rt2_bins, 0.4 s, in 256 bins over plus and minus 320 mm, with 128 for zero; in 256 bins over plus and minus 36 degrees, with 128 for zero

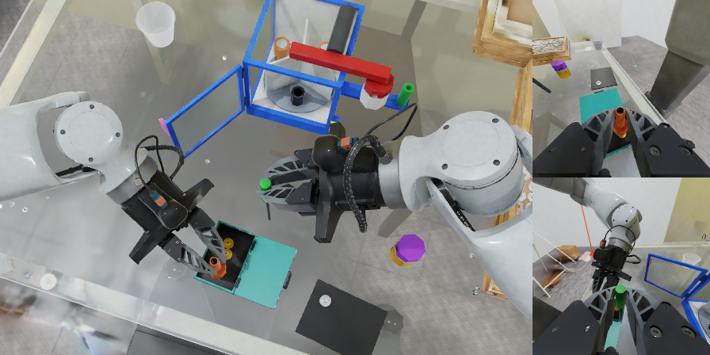R 320 17 220, -16 84 -51, 99 12 -11, 14. L 229 71 91, -34 -74 -58, -91 41 1, 14. Camera 123 -42 834, 32 10 -94, 30 -95 0

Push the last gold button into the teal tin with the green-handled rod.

0 169 82 127 109 140 41 255 128 128 128 128 128 128 255
